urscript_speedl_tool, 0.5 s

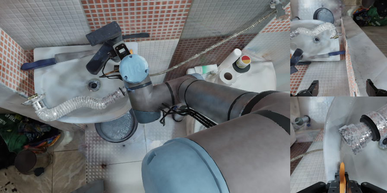R -19 767 348, -5 91 41, -100 -4 -2, 11. L -395 344 147, -5 86 50, -100 -1 -8, 88. Camera 776, 5 96 29, 100 -5 0

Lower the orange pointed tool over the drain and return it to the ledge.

speedl(in_tool([0.000, -0.001, 0.000, 0.00, 0.00, 0.00]), a=5) # right
rq_move(176) # right
speedl(in_tool([0.000, 0.000, 0.000, 0.00, 0.00, 0.00]), a=5) # left
rq_move(0) # left
